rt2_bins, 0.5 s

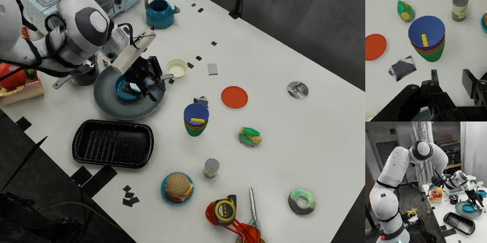R 625 -176 163, -6 -68 -73, -96 25 -15, 38. Camera 192 -431 929, 43 17 -88, 39 -92 1

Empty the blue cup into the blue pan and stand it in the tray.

0 121 95 128 109 128 126 144
